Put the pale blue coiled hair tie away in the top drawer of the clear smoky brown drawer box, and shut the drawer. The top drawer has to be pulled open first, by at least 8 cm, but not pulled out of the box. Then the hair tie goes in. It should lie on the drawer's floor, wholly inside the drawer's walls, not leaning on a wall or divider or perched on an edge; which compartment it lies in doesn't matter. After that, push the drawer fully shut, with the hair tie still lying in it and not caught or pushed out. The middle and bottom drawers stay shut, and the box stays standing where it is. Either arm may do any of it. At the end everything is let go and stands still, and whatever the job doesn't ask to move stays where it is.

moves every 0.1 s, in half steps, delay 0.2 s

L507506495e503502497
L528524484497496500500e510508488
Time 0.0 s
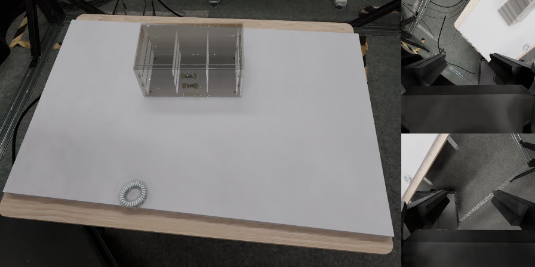C563 R529560194499600500563500423076e517525144 L387549382502600499563498422076e340520379

L553550466496492502500e520516475
L576576448495490503500e529524462
L592600431495490503500e536528449
L602620416500490503500e539532436
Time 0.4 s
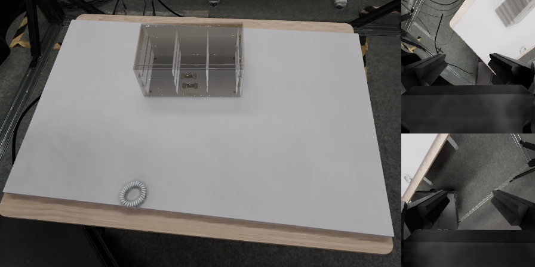C563 R529560194499600500563500423076e517525144 L398559374501600497566497425075e344523373

L605636403506492502500e543534424
L607646391510496500500e545534413
L603650383513500497500e546532403
L598646373516506493500e541528396
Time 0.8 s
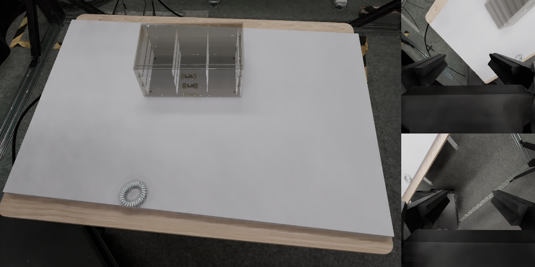C563 R529560194499600500563500423076e517525144 L420587354500600499571500430075e352529358

L593634367520514485500e536524393
L590614362521520481500e532518392
L585592358519524480500e529510392
L582570358517528475500e525504397
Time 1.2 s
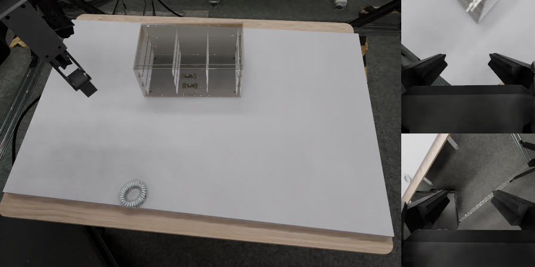C563 R529560194499600500563500423076e517525144 L441616325510599512566503425075e360534337

L574550362513528475500e516500407
L564532371511528478500e513496418
L551516390508526481500e510494434
L537506417505520484500e505496453
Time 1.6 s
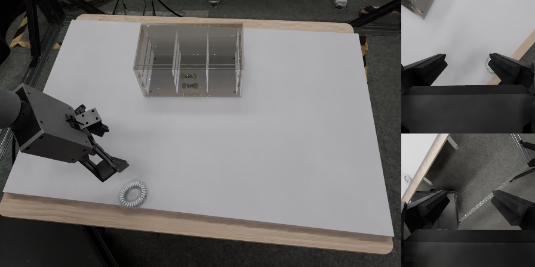C563 R529560194499600500563500423076e517525144 L456628296530594518550501413075e364535318

L519502454505512491500e501498473
L509502486e502498488
hold
L502500504
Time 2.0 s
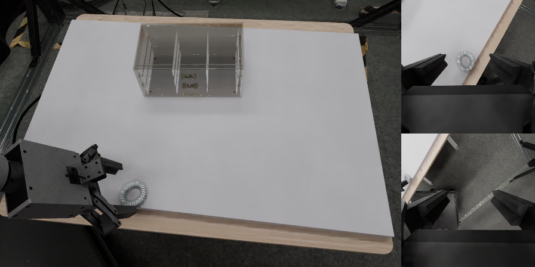C563 R529560194499600500563500423076e517525144 L461628283538591517541499409075e365534309

L501500506
L501500506
hold
hold
hold
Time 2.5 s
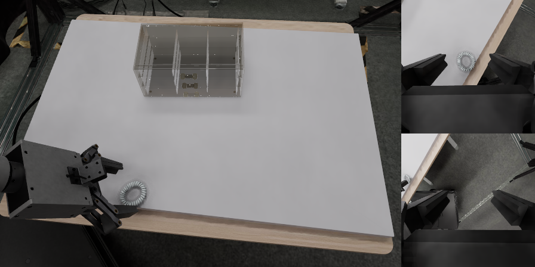C563 R529560194499600500563500423076e517525144 L461629283538591517541500409075e366533310

L507500513496492499500e503498505
L526500550491476498500e516492518
L548496593484454495500e532482531
L567488624476436491500e543474543
L576480642470426489500e552466547
L578470641467422486500e553460549
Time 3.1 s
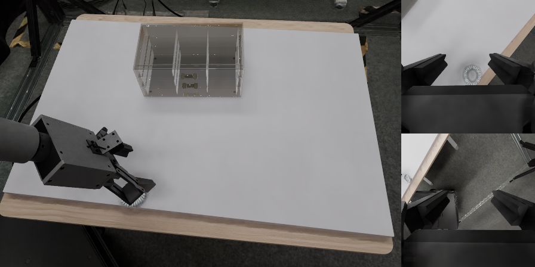C563 R529560194499600500563500423076e517525144 L470628301536592518568488428075e371530315

L574464630466422485500e551458545
L566460608467432486500e545460539
L552464579473448489500e534466531
L533476545485468493500e520478519
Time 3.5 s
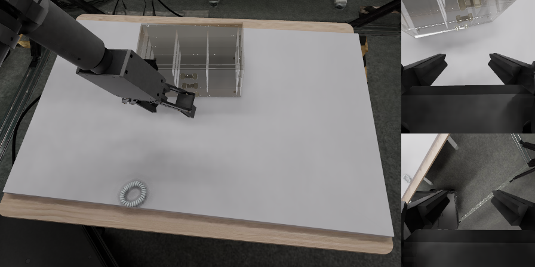C563 R529560194499600500563500423076e517525144 L485622328535592515593468481075e380524323

L512490517495488496500e508492506
L503496503
hold
hold
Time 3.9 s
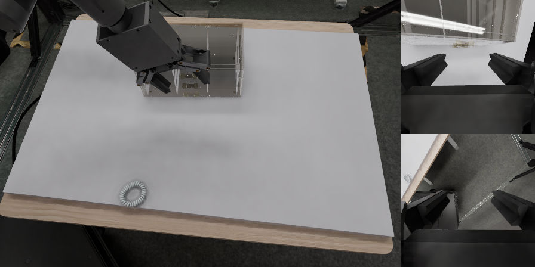C563 R529560194499600500563500423076e517525144 L489619334536592514593464496075e384520327

hold
L499506507499500502495
L500512516500500503495
L502510517500498500491
L503508515500500500491
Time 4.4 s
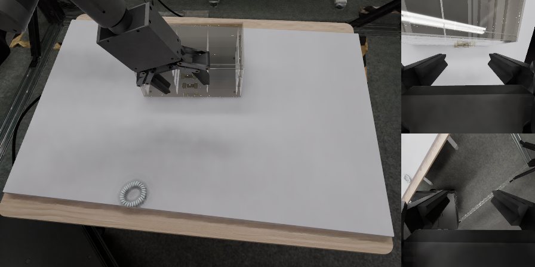C563 R529560194499600500563500423076e517525144 L489620337535592515594465497071e384520327

L500508513499500502491
L501504511500500500491
L502502510500500500491
L501502508500500500491e507490513
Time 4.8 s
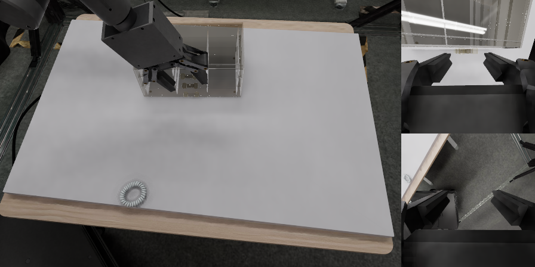C563 R529560194499600500563500423076e517525144 L489621338535593514594465497058e386518327

L502500504500500500491e504492514
L499500504500500500491
L500498500500500500491
L500500500500500500491
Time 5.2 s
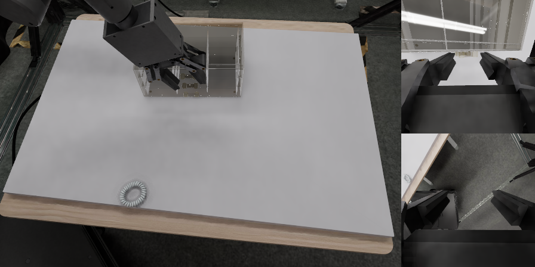C563 R529560194499600500563500423076e517525144 L489622340535593514594465497044e386517329

L501500498500500500491
L500500500500500500491
L500500500500500500491
L500500500500500500495
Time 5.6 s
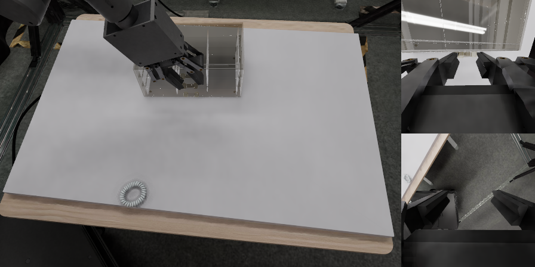C563 R529560194499600500563500423076e517525144 L489622339535593514594465497034e386517329

L500500500500500500495
L499500494500500500495
L500500487500500500505
L500500482
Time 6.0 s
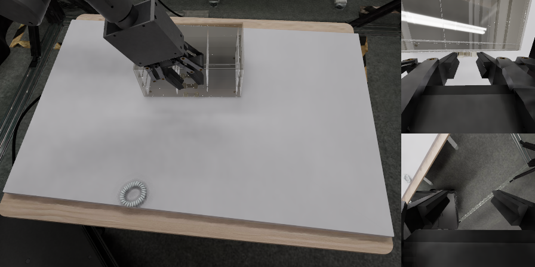C563 R529560194499600500563500423076e517525144 L489622339535593514594465497034e386517328

L499500479
L497500475
L499500473
L499500473
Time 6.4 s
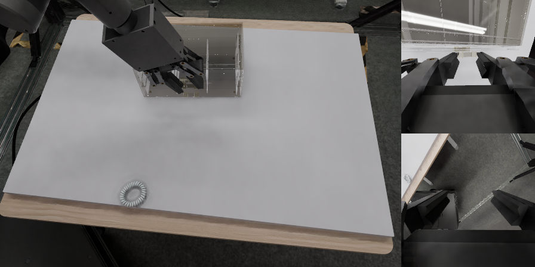C563 R529560194499600500563500423076e517525144 L489622335535593514594465497034e386517327

L500500472e504496498
L498502470e504494501
L499502473
L497500475
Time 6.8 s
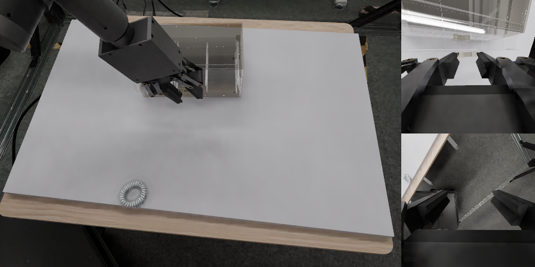C563 R529560194499600500563500423076e517525144 L489622329535593514594465498034e386517325

L499500473
L498500470
L498500470
L499502473
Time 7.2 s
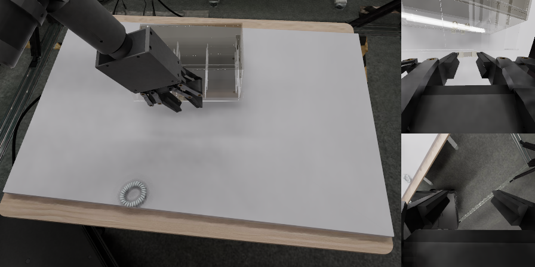C563 R529560194499600500563500423076e517525144 L489622324535593514594465497034e387517323

L500500474e508492496
L500500484e507490504
L497500487
L498500483
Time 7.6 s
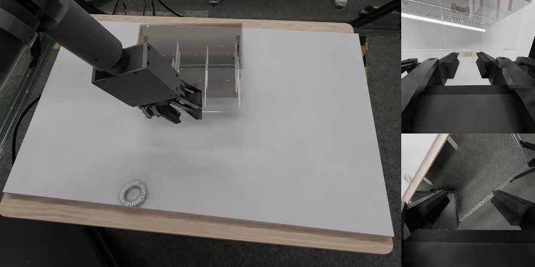C563 R529560194499600500563500423076e517525144 L488622317535593513594465498034e387516321

L498500483
L500500484
L499502486
L500500490e507490504
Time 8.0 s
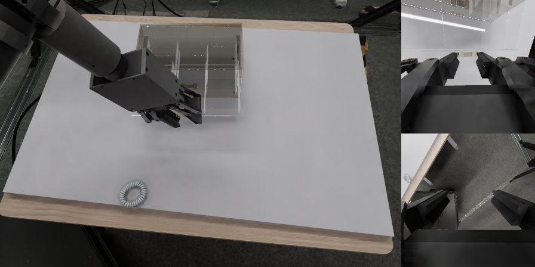C563 R529560194499600500563500423076e517525144 L488622315535593514594465497034e388516321

L499500494e508488509
L499500494
L500500500500500500519
L500500500500500500519
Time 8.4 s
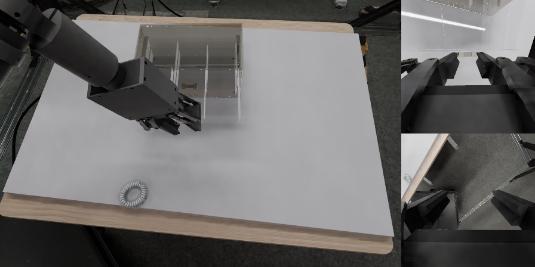C563 R529560194499600500563500423076e517525144 L488622312535593513594465497034e389515320

L500500500500500500515
hold
hold
hold
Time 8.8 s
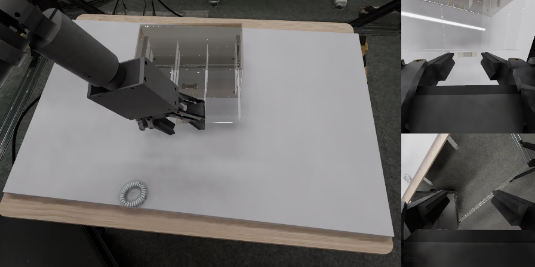C563 R529560194499600500563500423076e517525144 L488622312535593513594465497051e389515320

hold
L500498497500500500508
L499496492500500500508
L500498490500500500507
L499498492
L499496492500500500509e508490506
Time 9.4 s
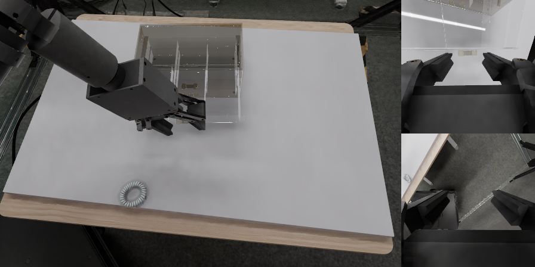C563 R529560194499600500563500423076e517525144 L488622312535593513594465497058e389515321

L501496493500500500509e509488508
L501496493500500500507
L501498496
L499498494
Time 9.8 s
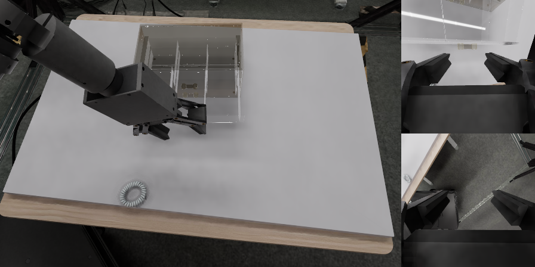C563 R529560194499600500563500423076e517525144 L488621309535593513594465497065e390514321

L499498494
hold
L500500497502500501509e509488508
L500498497502500501509e511486509
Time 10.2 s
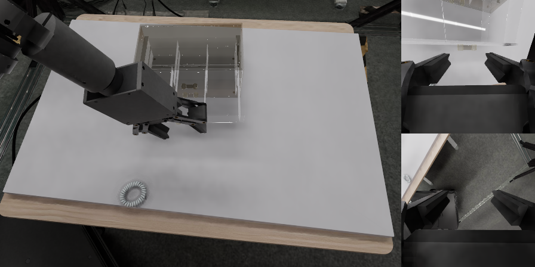C563 R529560194499600500563500423076e517525144 L488621309535593513594465498065e390513321

L501496498501502498507
L500498497
L500500497
L501498496
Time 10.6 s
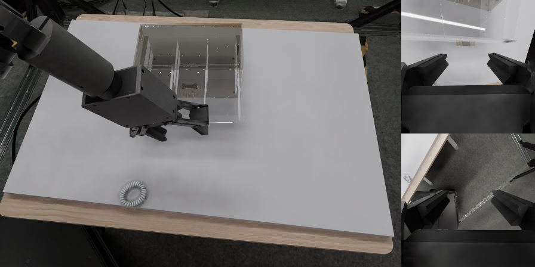C563 R529560194499600500563500423076e517525144 L488620307535593514594465497072e392511322

L501498496
L500498497e509488505
L500498497e511488506
hold
hold
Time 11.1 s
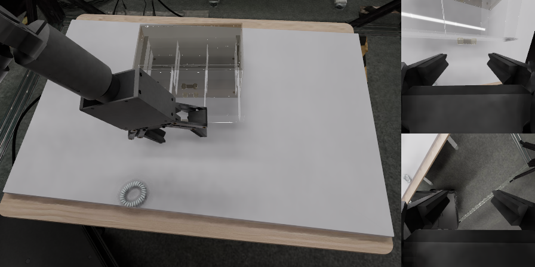C563 R529560194499600500563500423076e517525144 L487620306535593513594465496073e392511322

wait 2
L495504493503508503500e500500497
L485508477513530503500e497504497
L469516459526554506500e493510502
L449528445534574509500e490512500
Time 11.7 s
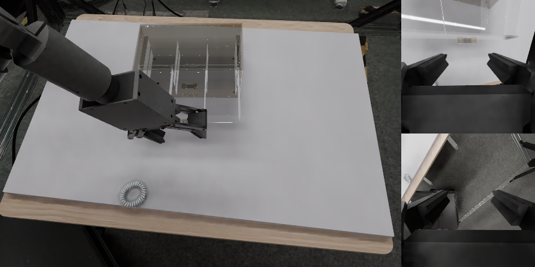C563 R529560194499600500563500423076e517525144 L487620306535592515593466486073e392511322

L432538434537586512500e489516501
L420546437538588513500e487516500
L415546446535580513500e488516498
L423538458527562511500e490512500
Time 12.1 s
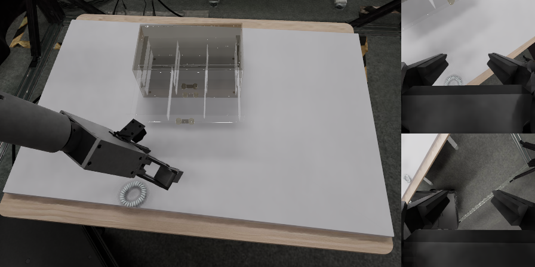C563 R529560194499600500563500423076e517525144 L473628291538591517567485427073e390513322

L448524475516538508500e493508499
L481510492506514502500e497504500
L496502499
hold
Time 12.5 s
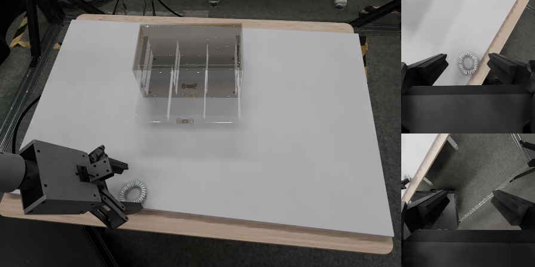C563 R529560194499600500563500423076e517525144 L461633285538591517542499409073e388515322

hold
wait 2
L504510498
L507520498
L504512498
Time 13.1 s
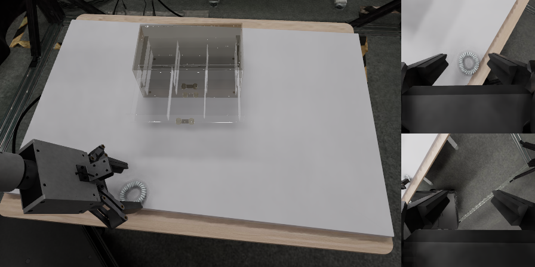C563 R529560194499600500563500423076e517525144 L462634286538591517542499409073e388515322

L500512497502502501495
L500518500502502501495
L498514496500500500495
L500510497
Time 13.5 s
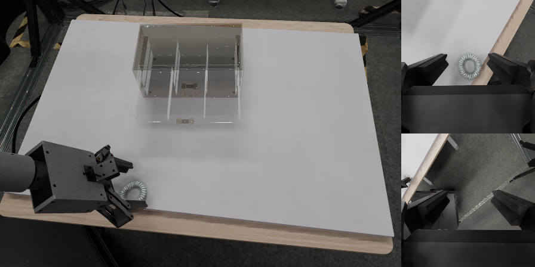C563 R529560194499600500563500423076e517525144 L463637286538591518542500409069e388516319

L498514499
L499514502
L498510499
L498506499500500500495
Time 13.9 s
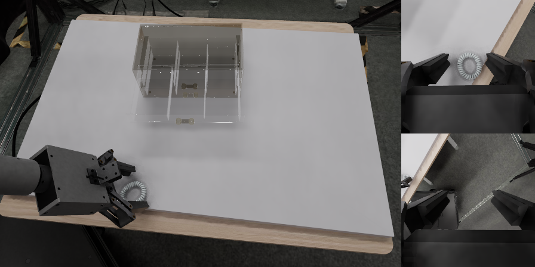C563 R529560194499600500563500423076e517525144 L463640286538591518542500409067e387518317

L498502499500500500495
L500500500500500500491
L500500500500500500491
L500500500500500500491
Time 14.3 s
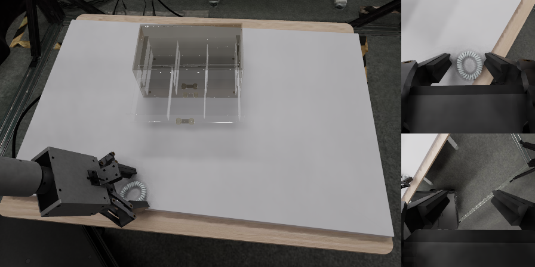C563 R529560194499600500563500423076e517525144 L463640286538591518542500409060e386518316

L500500500500500500491
L500500500500500500491
L500500500500500500491
L500500500500500500491
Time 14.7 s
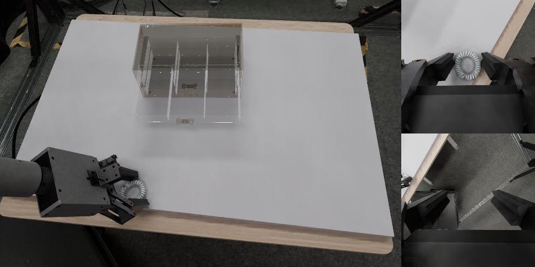C563 R529560194499600500563500423076e517525144 L463640286538591518541500409049e386518316

L500500500500500500495
L500500500500500500495
L501492498500500500495
L500484500500500500506
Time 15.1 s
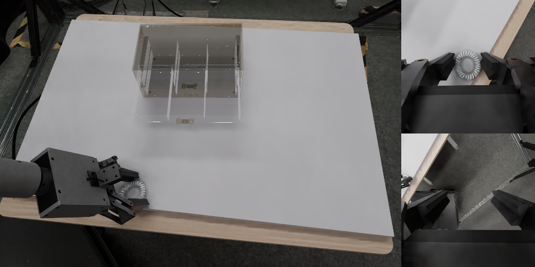C563 R529560194499600500563500423076e517525144 L463640286538591518541500409049e386518316

L500482500
L500482503
L502480501
L503480503
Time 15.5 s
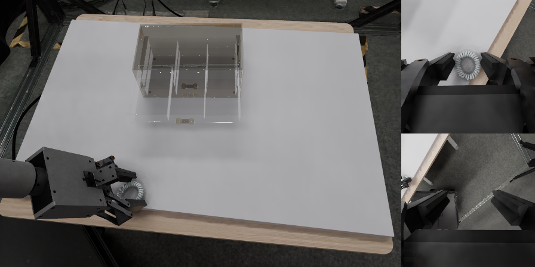C563 R529560194499600500563500423076e517525144 L462637285538591517541500409049e387517318

L502488501
hold
hold
hold
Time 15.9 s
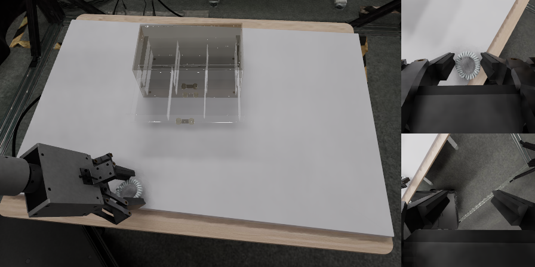C563 R529560194499600500563500423076e517525144 L462635285538591517541500409049e388515321

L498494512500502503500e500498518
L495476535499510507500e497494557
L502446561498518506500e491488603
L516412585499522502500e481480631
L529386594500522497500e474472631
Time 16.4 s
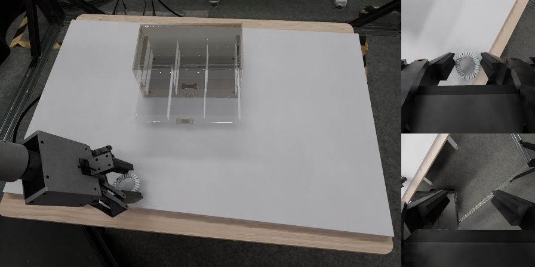C563 R529560194499600500563500423076e517525144 L462629291536592514534501406048e387514332

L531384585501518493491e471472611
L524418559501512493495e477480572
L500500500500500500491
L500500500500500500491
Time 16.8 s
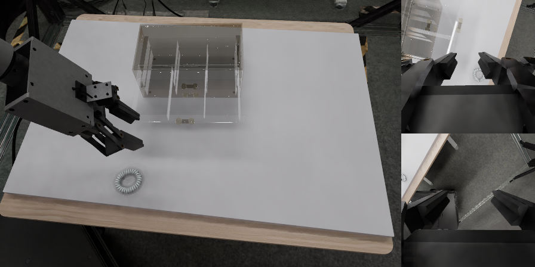C563 R529560194499600500563500423076e517525144 L468607308541591509520500402035e383510352

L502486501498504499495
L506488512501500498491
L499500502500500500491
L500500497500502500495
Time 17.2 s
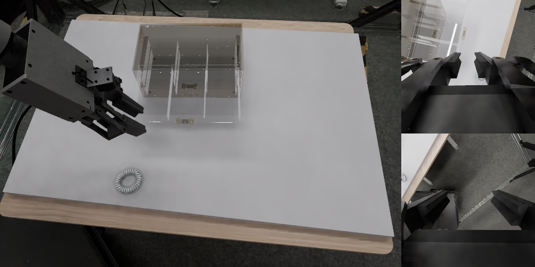C563 R529560194499600500563500423076e517525144 L468607308541591509520500402026e382509354

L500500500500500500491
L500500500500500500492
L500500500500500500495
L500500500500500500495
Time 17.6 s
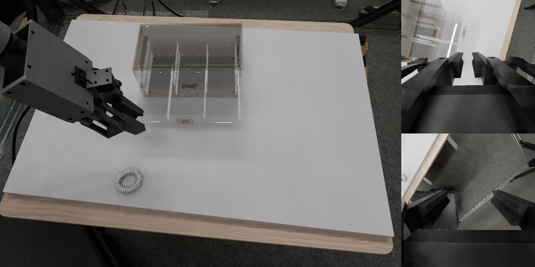C563 R529560194499600500563500423076e517525144 L468607308541591509520500402010e382510354

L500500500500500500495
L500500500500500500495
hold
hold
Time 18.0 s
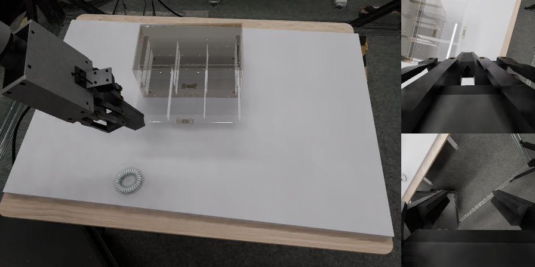C563 R529560194499600500563500423076e517525144 L468607308541591509520500402000e382510354

L496508492500498503514
L491516485498496506514
L490520481496496507526
L490520484498496506517
L490520481498496506524
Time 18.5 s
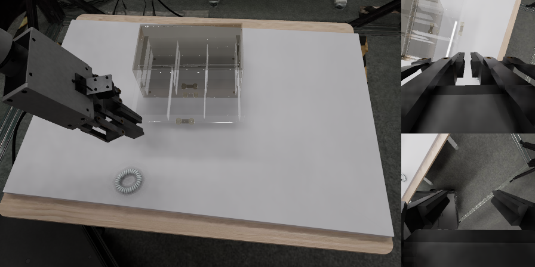C563 R529560194499600500563500423076e517525144 L466610305538592509522500402017e383510351

L490520481498494509516
L490520481498494509522
L490520481498496506515
L490522484498496506519
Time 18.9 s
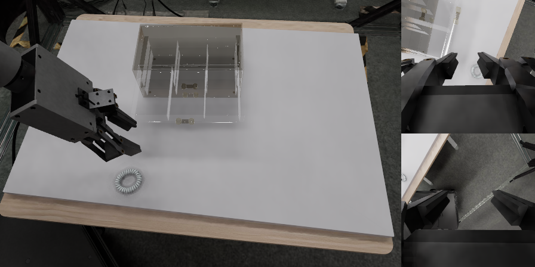C563 R529560194499600500563500423076e517525144 L464614301532594508526500403043e385511347

L490522484498496506512
L490522484498496506514
L490524484498496509509
L491524485498496509510
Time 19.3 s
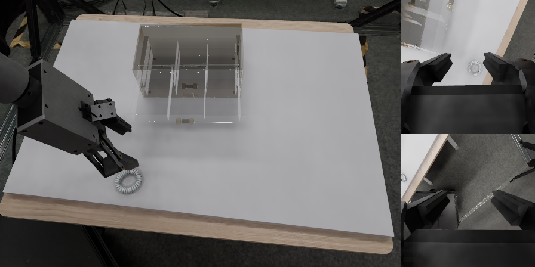C563 R529560194499600500563500423076e517525144 L462619299528596508529499404062e386512342

L493522487498496506506
L495514491497498503505
L494514492497498503500
L492518494499496504500
